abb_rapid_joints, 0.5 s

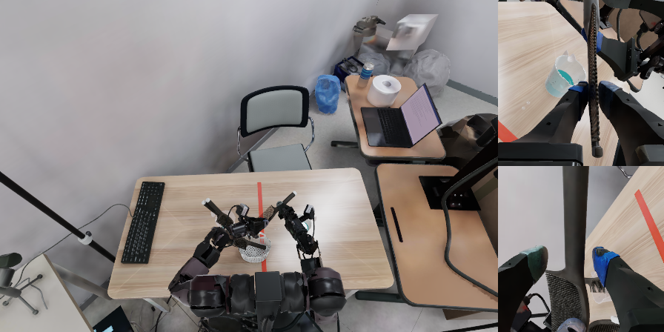R joints -5 6 -4 112 77 -21 -17, 361 -84 246, 89 38 -24, -10 -35 -93, 41. L joints -22 -33 37 90 -72 -26 27, 308 -25 219, 35 -91 -21, -71 -41 58, 9. Camera -154 30 1267, 57 1 -82, -3 -100 -3
T_ROB_R: MoveAbsJ [-4.7,6.1,-4.5,112.1,76.7,-20.9,-16.9], vmax, fine, tool0;
T_ROB_R: g_MoveTo 41.1;
T_ROB_L: MoveAbsJ [-22.4,-32.7,37.4,89.8,-72.0,-26.5,27.5], vmax, fine, tool0;
T_ROB_L: g_MoveTo 8.6;

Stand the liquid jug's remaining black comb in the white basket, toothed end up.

T_ROB_R: MoveAbsJ [-15.2,6.6,2.7,122.6,77.7,-20.2,-22.3], vmax, fine, tool0;
T_ROB_R: g_MoveTo 42.5;
T_ROB_L: MoveAbsJ [-28.4,-42.6,37.6,95.7,-76.7,-28.7,46.0], vmax, fine, tool0;
T_ROB_L: g_MoveTo 0.0;
